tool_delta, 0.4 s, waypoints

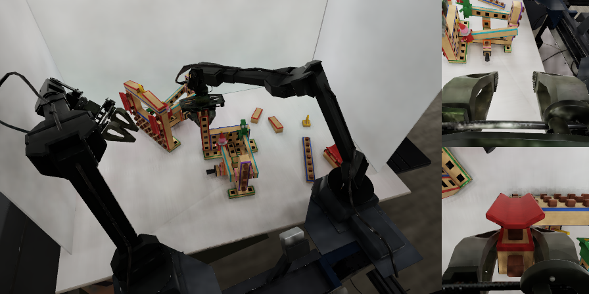R -67 661 678, 1 100 0, 98 -1 19, 31. L -249 516 489, 78 62 -9, 7 -24 -97, 44. Camera 828, -1 76 65, 100 1 0

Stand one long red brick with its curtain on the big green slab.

R499504514500499501469 L500500500500500500501
